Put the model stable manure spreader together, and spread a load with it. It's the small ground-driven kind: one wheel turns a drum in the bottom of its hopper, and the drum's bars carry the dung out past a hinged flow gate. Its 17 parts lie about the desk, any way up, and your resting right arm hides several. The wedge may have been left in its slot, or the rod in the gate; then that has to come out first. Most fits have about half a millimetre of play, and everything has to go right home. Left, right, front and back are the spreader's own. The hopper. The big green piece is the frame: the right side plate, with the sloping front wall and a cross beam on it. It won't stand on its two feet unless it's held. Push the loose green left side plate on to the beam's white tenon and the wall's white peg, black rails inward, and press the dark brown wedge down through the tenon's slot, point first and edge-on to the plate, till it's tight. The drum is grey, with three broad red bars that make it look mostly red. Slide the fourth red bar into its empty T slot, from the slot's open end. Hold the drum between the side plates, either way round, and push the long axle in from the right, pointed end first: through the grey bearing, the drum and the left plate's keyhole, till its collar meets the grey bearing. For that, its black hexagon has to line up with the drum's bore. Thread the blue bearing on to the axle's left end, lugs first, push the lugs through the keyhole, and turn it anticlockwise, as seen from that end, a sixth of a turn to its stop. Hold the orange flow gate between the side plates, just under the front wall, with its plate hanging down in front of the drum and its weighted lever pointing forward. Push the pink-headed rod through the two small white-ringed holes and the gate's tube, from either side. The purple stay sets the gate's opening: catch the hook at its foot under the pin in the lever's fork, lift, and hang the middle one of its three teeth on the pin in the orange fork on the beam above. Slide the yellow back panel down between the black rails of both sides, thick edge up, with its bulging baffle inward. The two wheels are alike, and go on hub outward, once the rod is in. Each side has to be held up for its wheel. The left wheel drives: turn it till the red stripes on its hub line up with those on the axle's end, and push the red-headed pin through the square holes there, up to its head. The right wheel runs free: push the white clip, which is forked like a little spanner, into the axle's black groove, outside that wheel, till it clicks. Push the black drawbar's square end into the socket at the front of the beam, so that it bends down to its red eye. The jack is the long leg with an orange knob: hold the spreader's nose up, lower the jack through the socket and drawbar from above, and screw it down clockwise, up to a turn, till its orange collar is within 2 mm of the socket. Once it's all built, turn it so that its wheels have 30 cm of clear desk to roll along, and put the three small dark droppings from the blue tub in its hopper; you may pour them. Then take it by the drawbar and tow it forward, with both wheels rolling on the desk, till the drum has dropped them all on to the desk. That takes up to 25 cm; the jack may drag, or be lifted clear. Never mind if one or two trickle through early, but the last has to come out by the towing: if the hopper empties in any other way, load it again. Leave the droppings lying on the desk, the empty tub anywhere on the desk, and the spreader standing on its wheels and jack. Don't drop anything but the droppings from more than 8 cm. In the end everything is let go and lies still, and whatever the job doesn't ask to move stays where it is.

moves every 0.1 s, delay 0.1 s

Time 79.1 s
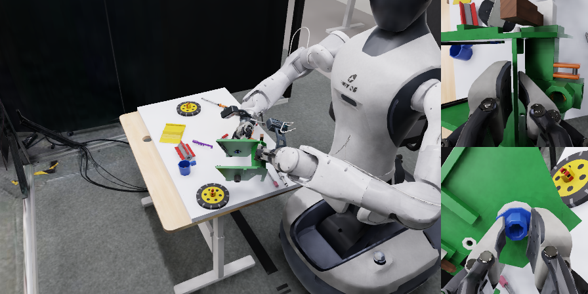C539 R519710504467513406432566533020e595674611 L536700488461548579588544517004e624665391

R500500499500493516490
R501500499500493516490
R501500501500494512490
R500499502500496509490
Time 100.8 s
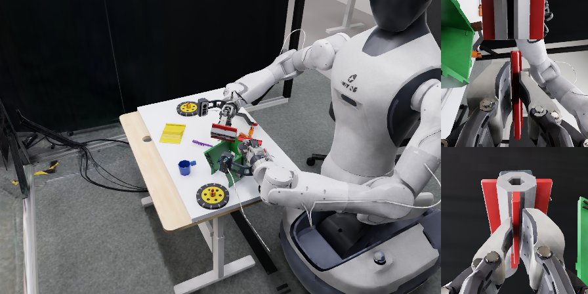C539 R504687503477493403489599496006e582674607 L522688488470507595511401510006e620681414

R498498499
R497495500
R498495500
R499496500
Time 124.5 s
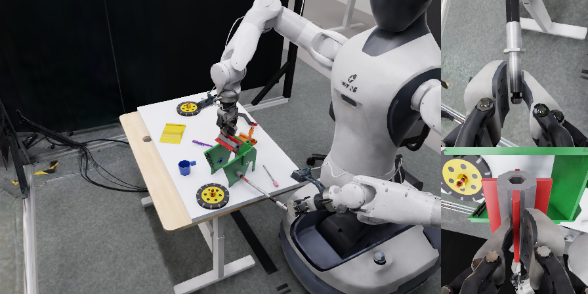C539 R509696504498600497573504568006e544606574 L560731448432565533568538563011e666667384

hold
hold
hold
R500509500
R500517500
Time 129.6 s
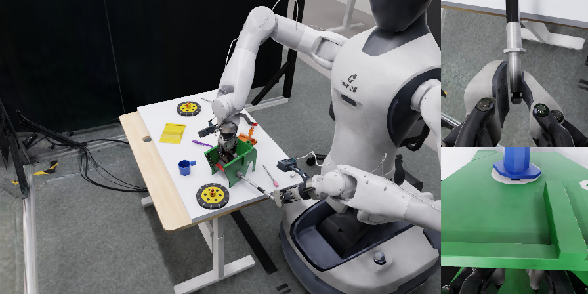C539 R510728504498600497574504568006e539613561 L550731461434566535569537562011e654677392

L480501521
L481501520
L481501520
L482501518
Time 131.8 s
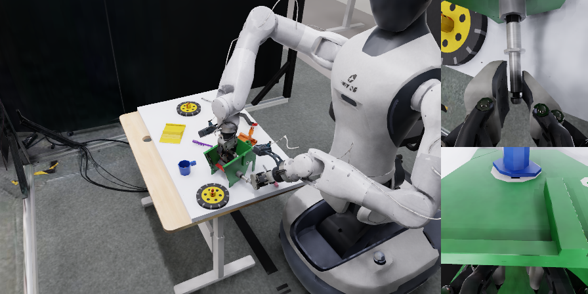C539 R509727504498600497574504568006e539613561 L532731480434566535569537562011e635685407

L495500505
L495500506
R503501499 L495500508
R504501498 L497499507
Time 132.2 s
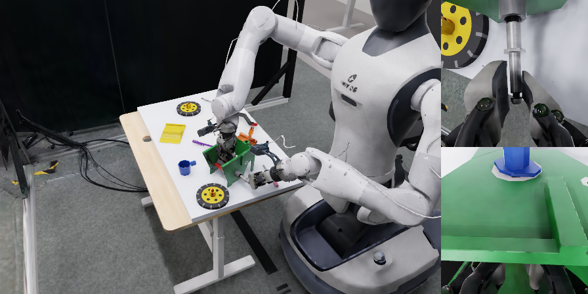C539 R508727504496600498574504568006e539613561 L530731481434567534569537562011e633685409

R506501498 L499499506
R507501497 L500499505
R507502497 L500499505
R507502497 L500499505
R507501497 L500499505
R507501497 L500499505
R507502497 L500499505
R507502497 L501498505
R507501497 L501498505
R507501497 L500499505
R507502497 L500499505
R507502497 L500498505
R507501497 L502497502
R507501497 L503496499501502500491
R506501497 L503496499
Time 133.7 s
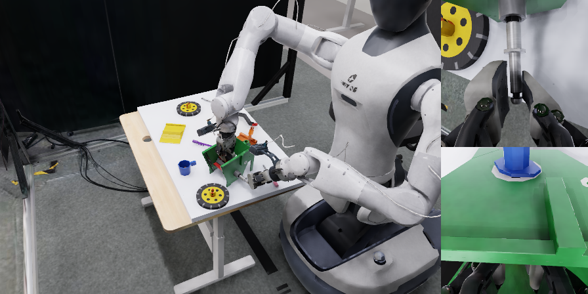C539 R508727505496600498574504567006e539613561 L530731481434567534570537561011e632685409

R504501498 L501497500
R503501498 L500497500
R503501499 L498497502
R503501499 L496498504
R503501499 L495498505
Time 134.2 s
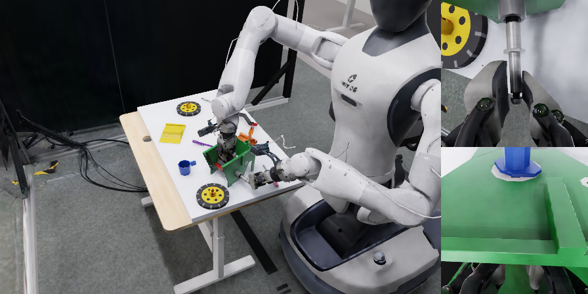C539 R508727504497600497574504568006e539613561 L530731480435568535570537561011e632684408

R504501499 L495497507
R505501498 L495497508
R506501498 L494497509
R507502497 L496497508
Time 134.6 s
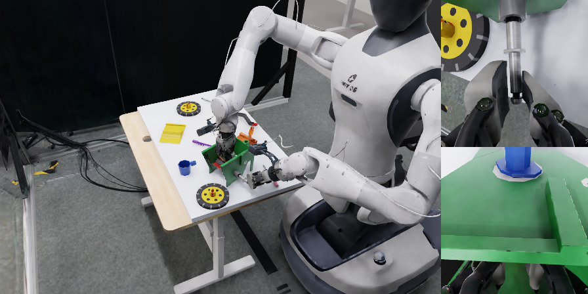C539 R507727505495600498574505567006e539613561 L529731481435568534570537561011e631685409

R509502496 L498496507
R510502496 L499496507
R510502496 L499496507
R510502495 L499496507
R510502495 L499496507
R510502496 L499496507
R510502496 L499496507
R510502495 L499496507
R510502495 L499496507
R510502496 L499496507
R510502496 L499496507
R510502495 L499496507
R510502495 L500498502
R510502496 L502499499502502501491
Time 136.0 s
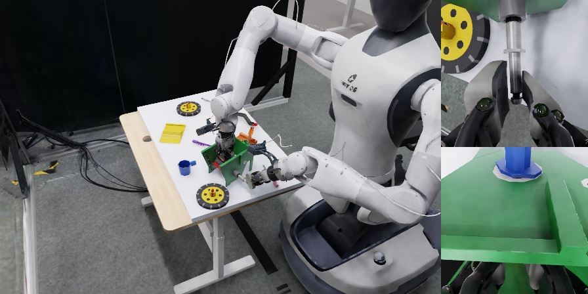C539 R507727505495600498574505567006e539613561 L528731481435568534570537561011e631685410

R510502496 L502500498
R509502496 L501500498
R508502496
R508502496 L499500501
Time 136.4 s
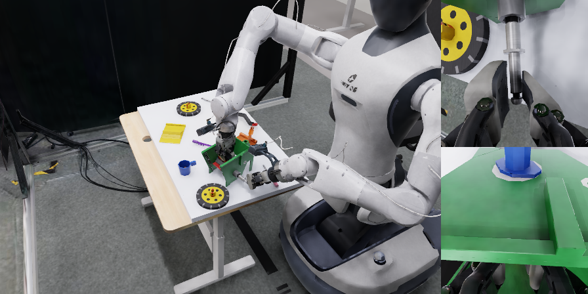C539 R507727505495600498574505567006e539613561 L529731481435567536571537560011e631684409

R508502497 L498500502
R508502497 L496500504
R509502496 L495500505
R510502496 L495500507
R511502496 L495499508
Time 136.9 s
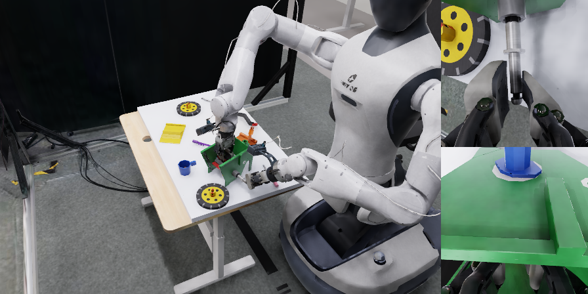C539 R506727505494600498574505567006e539613561 L527732481435567536571537560011e631684409

R512502495499500497495 L497499507
R513503495499500496495 L498498506
R514503494499499496495 L499498506
R513503494499499496495 L499498506
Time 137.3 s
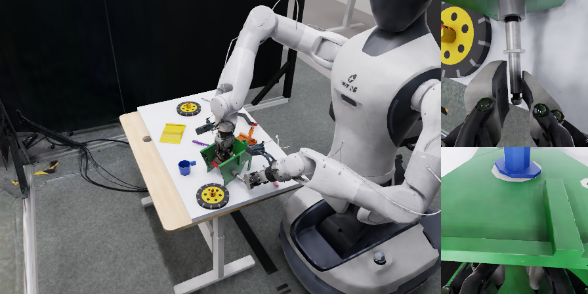C539 R506727506494600499574505567006e539613561 L527732482435568535571537560011e630684410

R514503494499499496495 L499498506
R514503494499499496495 L499497506
R514503494499499496495 L500497506
R514503494499499496495 L500497506
R514503494498499496495 L499497506
R514503494498499496495 L499497506
R514503494498499496495 L499497506
R514503494499499496495 L499497506
R514503494499499496495 L500497506
R514503494498499496495 L500497505498501504491
R514503494498499496495 L501496504495502508491
R513503494498499496495 L502496503494502509491
R513503494499499496495 L503496501494501509491
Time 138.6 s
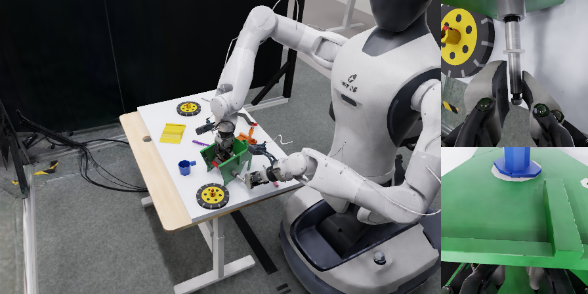C539 R506727505494600499574505567006e539613560 L527732481431565532569545557011e630685410

R512503495499499497495 L503496501494501509491
R511503496499499497495 L502496501494501509491
R510503497 L501496502497501505491
R509503498 L501497503
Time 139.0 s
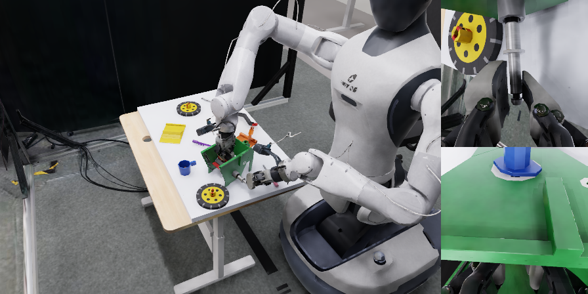C539 R507727504495600498574505567006e539613560 L528732481424560526563557552011e632685409

R509502498 L499497504
R509502498 L497497506
R509502498 L496497507
R509503498 L495497508
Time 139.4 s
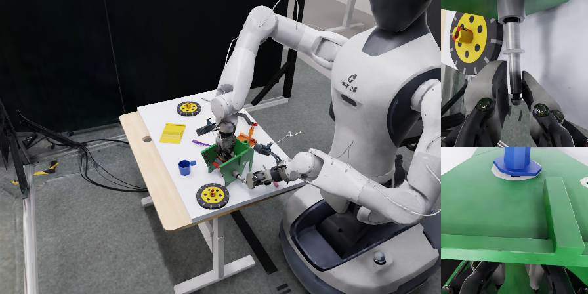C539 R507727505495600498574505567006e539613560 L527732481424559526563558552011e632685409

R510503497 L494497510
R511503497499499497495 L494497511
R513503496499499497495 L496496510
R515503495499499496495 L498496509
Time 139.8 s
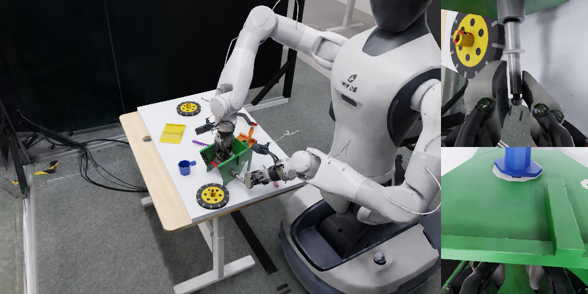C539 R505727505493600499574506567006e539613560 L526732482424560525562558552011e630685411

R515503495499499496495 L499496508
R515503494499499496495 L499496508
R515503494499499495495 L499496508
R515503494499499496495 L500495508
R515504494499499496495 L500495508
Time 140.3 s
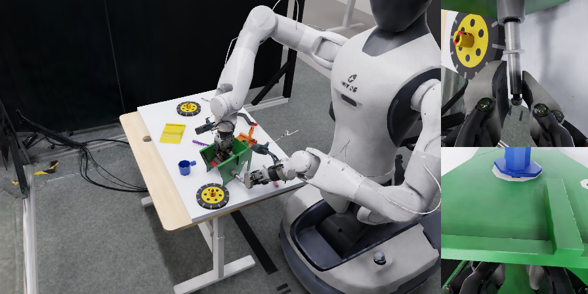C539 R505727506493600499574506567006e539613560 L525732482424560525562558552011e630685411

R515504494499499496495 L500496508
R515503494498499496495 L500495508
R515503494498499496495 L500495508
R515504494499499496495 L500495508
R515504494499499495495 L500495508
R515503494499499495495 L500495508
R515503494498499496495 L499495508
R515504494498499496495 L500495508
R515504494498499496495 L500495508
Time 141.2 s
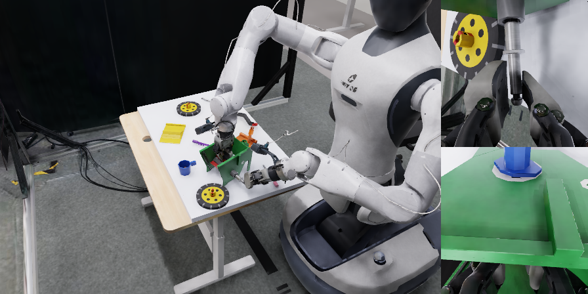C539 R505727506493600499575506566006e539613560 L525732482424560525562558552011e630685411

R515503494499499496495 L500495508
R515503494499499496495 L500495508
R515504494499498496495 L501495505497502505491
R515504494498498496495 L503495503493502510491
R515503495499499496495 L505494501492503512491
R514503496499499496495 L505495499492503511491
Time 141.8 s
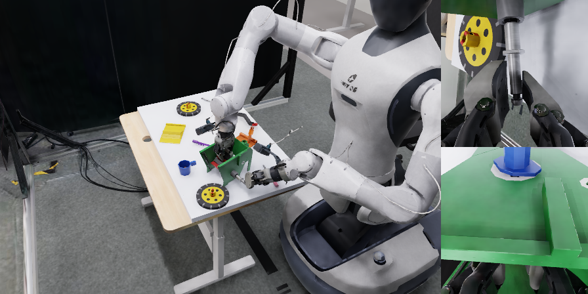C539 R506727505494600498574505567006e539613560 L526732481419555521558567547011e631685410

R511503497499499497495 L502495501496502507491
R508502498 L500496502
R507502499 L498496504
R507502499 L496496505
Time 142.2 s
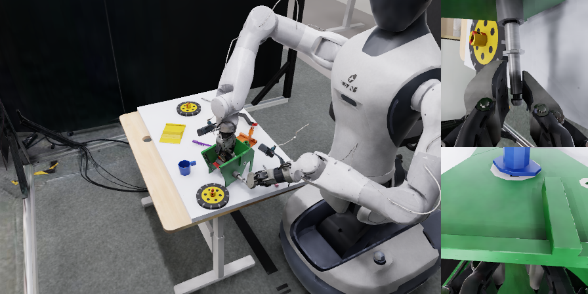C539 R507727504495600498574505567006e539613560 L527732481416550520553574542011e632685409

R508502499 L495496507
R508502498 L494496508
R508502498 L494496508
R509502498 L494496509
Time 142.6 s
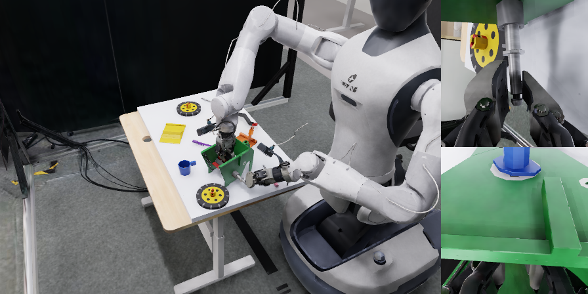C539 R507727505495600498574505567006e539613560 L526732482415550520553574542011e631685410

R509503498 L496496507
R509502498 L498496505
R509502498 L498496504
R509502498 L498496504
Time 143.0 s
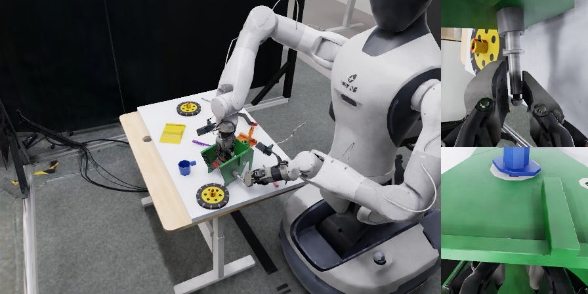C539 R507727505495600498574505567006e539613560 L525732483415550520553574542011e630685412

R509502498 L499496504
R509502498 L499496503
R509502498 L499496503
R509502498 L499496503
R509502498 L499496503
R509502498 L499496503
R509502498 L499496503
R509502498 L499496503
R509502498 L499496503
R509502498500499497514 L499496503501500500514
R509502498500499497512 L499496503501500500505
R506502498500499499508 L499497503
hold
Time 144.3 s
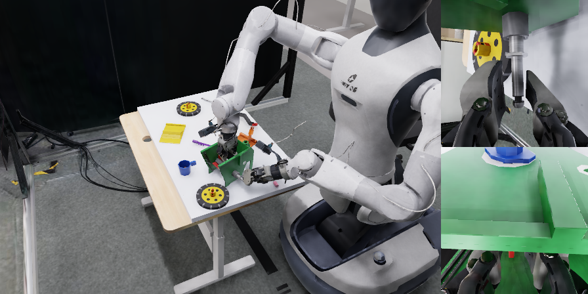C539 R510728504498600498574503567017e539613560 L525730484415549520553574542017e630685412

hold
hold
hold
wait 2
R500485500 L498500503504500495500
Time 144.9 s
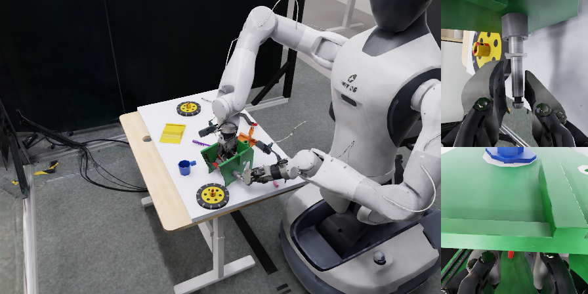C539 R510728504498600498574503567017e539613560 L525730484415549520553574542016e630685412

R500472501 L495500506507500491500
R496475501 L493497504506500495500
R495478501 L495498502505500496500
R498479501 L496501502505500494500
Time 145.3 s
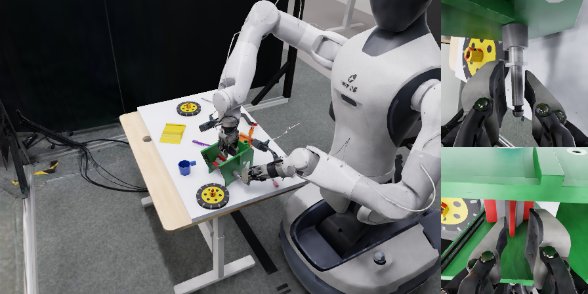C539 R511720504498600498574503568017e541608562 L524731486420555525560565548016e628685413

R496479501e508483500 L495499503504500495500
R496483501e507484498 L496499502504499496500
R496488502 L497500502503499497500
R497493501 L496500503504500495500
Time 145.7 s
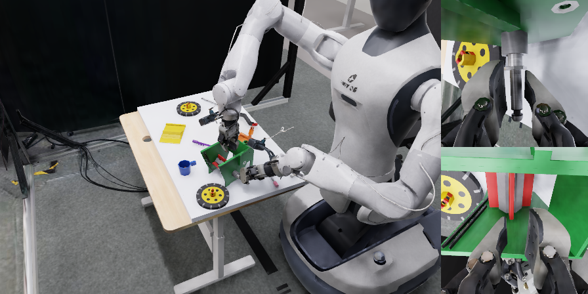C539 R511713504498600497574503568017e543603562 L522730487424559528564557552016e627685414

R498497501 L496500505506500493500
R497498501 L495500504506500493500
R497499501e503492493 L495501504506500493500
R497499501e504491491 L495501504506500493500
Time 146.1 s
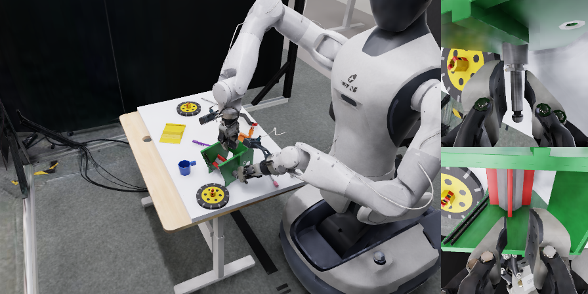C539 R511713504498600497574503568017e544602562 L520730489430564533569546556016e624685416

R496498502 L496502504506499493500
R496498501 L497502502504499495500
R497498500
R497498500 L500502499
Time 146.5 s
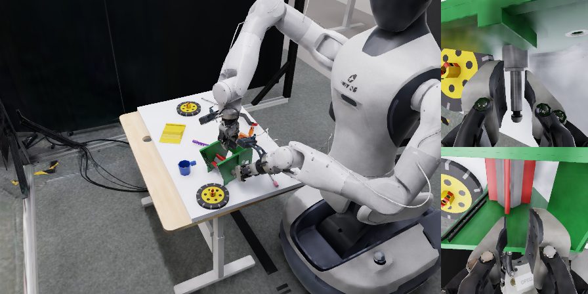C539 R511713504498600498574503568017e544600560 L519730491435566537572537559016e622684418

R497498501 L501502499
R497498501 L501502499
R497498500
R497498500
R497498500
R497498500
R497498500
R498499500
hold
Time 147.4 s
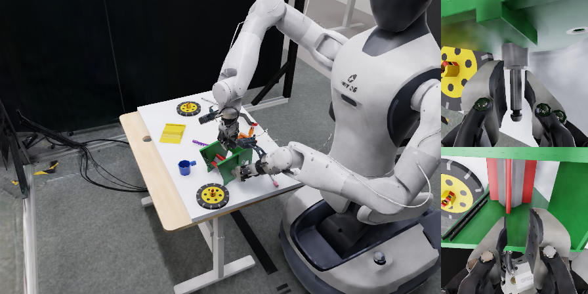C539 R510712504498600498574503568017e544600560 L519731490436567537572536559016e622684418

hold
hold
R490490513501497502500 L510488495
R481481526502494503500 L520476489
R478483530502494503500 L511469489504503505500
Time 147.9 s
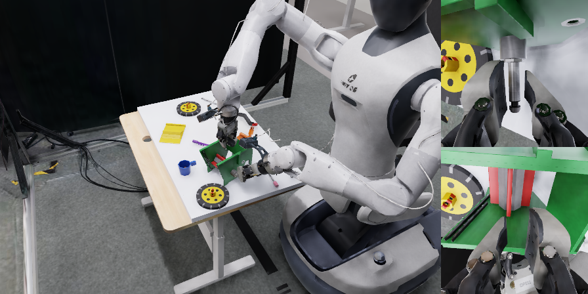C539 R508710508496600499571503570017e545599562 L522728488436567537572536559016e624684416

R479489529502495503500e507493513 L499468493508505508500
R485494522502496502500e506490503 L495478493506503506500
R483498524503496503500 L492480494506503507500
R480502527502494503500 L490478495509505509500
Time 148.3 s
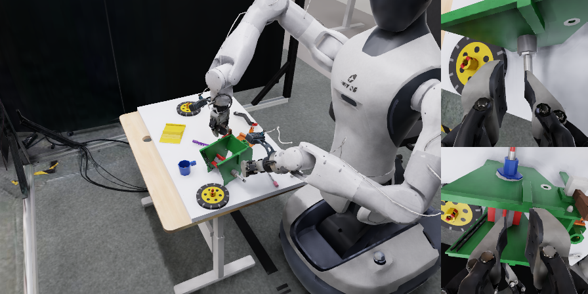C539 R500706518492600502564504576017e547597567 L523718486433558546573537558016e628683409

R484504525501496502500 L490482493507504507500
R485506524502496502500e502494496 L490486492506503506500
R482508527502494502500e502492490 L489484494508504508500
R479507531504495503500 L489486492508503507500
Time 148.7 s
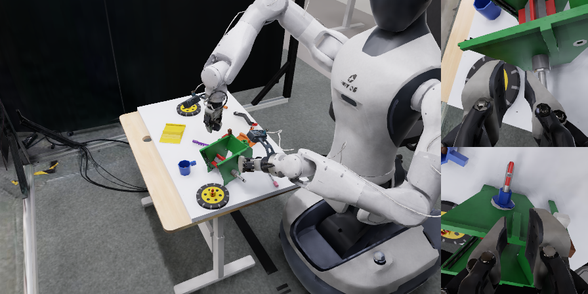C539 R493708528488599503557505582017e548598570 L520711485431544558573538557016e629682406

R480509531503496503500 L490488492507503507500
R481512529502494503500 L490488493507504508500
R482513531503495503500e497505500 L489489492507504507500
R490509519502497501500e498501495 L492494493504502504500
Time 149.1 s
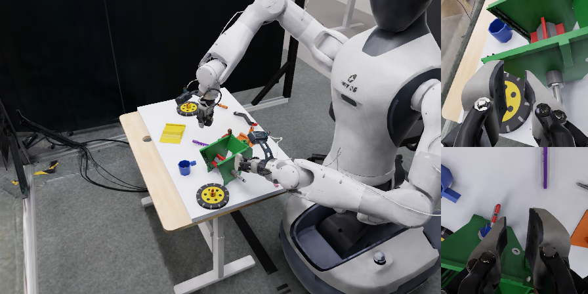C539 R485711540482598506550504587017e547599571 L517705483432530567572538557016e629681404

R489509520502496501500 L492494494504502505500
R483511524502495503500 L491491496507504507500
R481514531503495503500 L489492494507504507500
R490510520502497501500 L492496495504502504500
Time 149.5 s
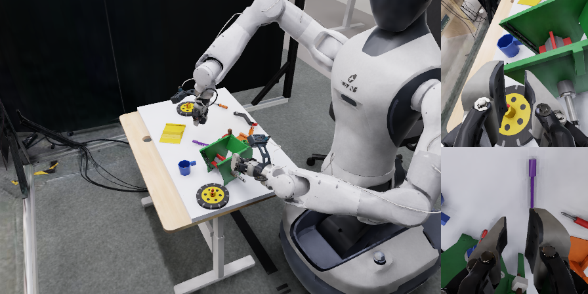C539 R478714549478597507543503590017e546601570 L514702481433518572572539557016e627680405

R490510520502497501505 L493498496504502504500
R484512524502495502505 L492497497506504507500
R482515532503495502500 L490499494507504507500
R490511521502497501500e497512508 L493501496504502504500
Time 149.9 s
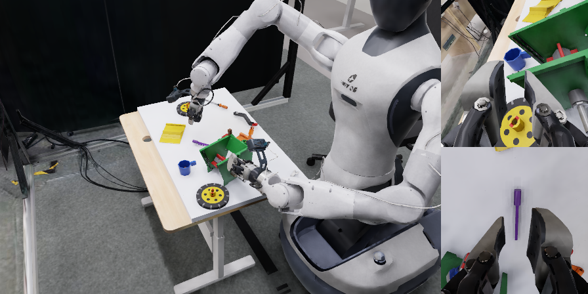C539 R472718557474596508536502593021e545605571 L511700480436505577572540557016e624679406

R489511520502497502500e497513509 L496502498
R484512522501495503500
R482515528502494502500 L499498500
R490511521502497501500 L499498501
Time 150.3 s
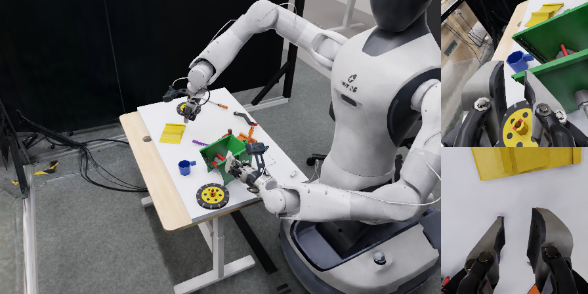C539 R466722566470595508529501596021e543610574 L510701479437503577572540557016e622679408

R490511521502497502500 L499498501
R484512525502495503500 L499498500
R483514530503495502500
R490511521503497501500
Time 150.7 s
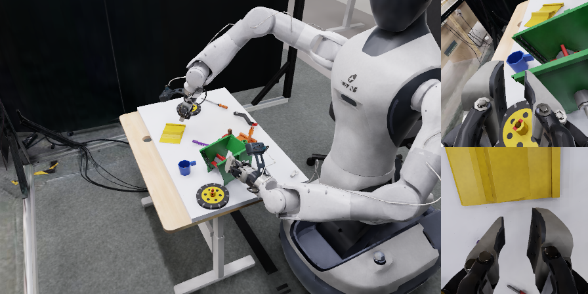C539 R460726575466594509523499597021e541615574 L510701479437503577572540557016e622679408

R492509517502498501500e498515507
R491509516501497501500e499516508
R492509514500498501500
R494507511501498501500
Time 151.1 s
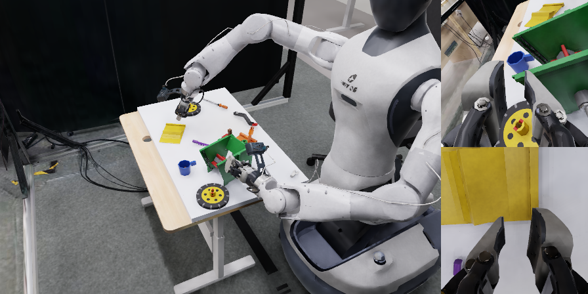C539 R456730582464593510518497598021e540622576 L510701479437503577572540557016e622679408

R495506510
R496505508501499500500
R497504507
R498504506500499501500
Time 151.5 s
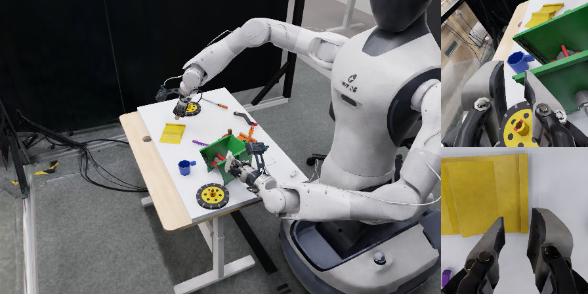C539 R454731585463592510516496599021e540625576 L510701479437503577571540557016e622679408

R497504506
R497504507501499500500
R498503505
R500503502
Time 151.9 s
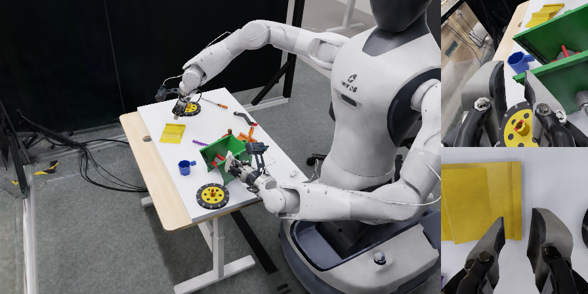C539 R452732588462592510515495599021e539627576 L510701479437502577571540557016e622679408

R501502499
hold
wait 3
R496508500
R493514501500499500500
